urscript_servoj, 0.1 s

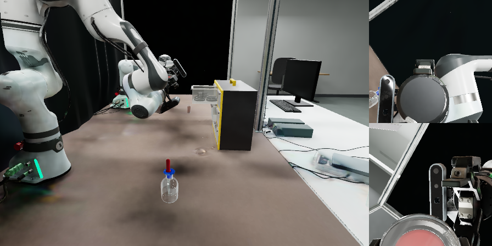R joints 1 6 15 -148 122 92 -11, 442 -157 331, 23 95 22, -79 31 -52, 62. L joints 23 91 -84 -126 16 201 22, 435 -75 331, 13 -99 2, -57 -6 82, 80. Camera 557 -1227 462, -3 95 -32, 100 4 1
servoj([0.0121, 0.1108, 0.2603, -2.5806, 2.1237, 1.6032, -0.1990]) # right
rq_move(77) # right
servoj([0.3935, 1.5870, -1.4705, -2.2011, 0.2867, 3.4996, 0.3761]) # left
rq_move(23) # left

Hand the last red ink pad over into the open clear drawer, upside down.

servoj([0.0128, 0.1106, 0.2600, -2.5802, 2.1243, 1.6049, -0.1987]) # right
rq_move(193) # right
servoj([0.3894, 1.5869, -1.4675, -2.1977, 0.2817, 3.5008, 0.3793]) # left
rq_move(24) # left
